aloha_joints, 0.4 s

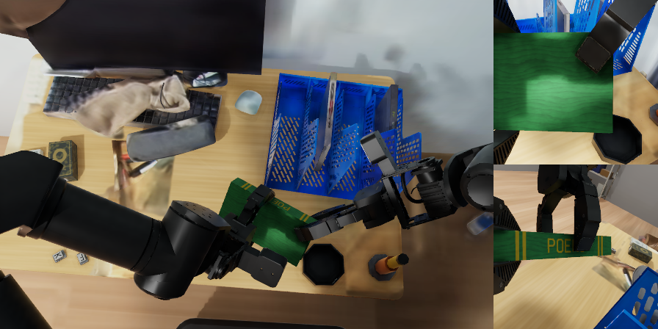R joints -85 -61 91 -109 -119 55 18, 324 -42 222, -25 79 -56, 55 -37 -75, 34. L joints 55 143 47 -147 63 50 21, 363 42 177, 55 -36 -75, -70 29 -65, 108. Camera 148 61 1071, 34 2 -94, 6 -100 0
[0.953, 2.503, 0.813, -2.572, 1.098, 0.864, 0.371, 1.00, -1.480, -1.071, 1.594, -1.901, -2.071, 0.958, 0.310, 0.31]

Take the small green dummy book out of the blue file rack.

[0.934, 2.514, 0.787, -2.568, 1.098, 0.830, 0.377, 0.51, -1.478, -1.070, 1.592, -1.899, -2.081, 0.957, 0.315, 0.00]
